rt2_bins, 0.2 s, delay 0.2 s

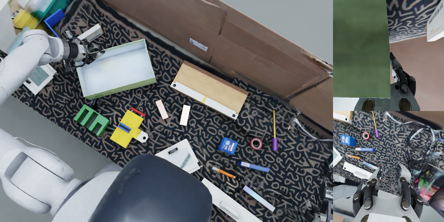R 331 -446 236, 50 18 -85, 34 -94 0, 41. L 410 452 113, 53 -47 -71, 66 75 -1, 2. Camera 185 14 1272, 14 9 -99, 53 -85 0

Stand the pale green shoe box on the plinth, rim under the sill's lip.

0 128 128 128 128 128 128 171 128 127 129 128 127 127 255
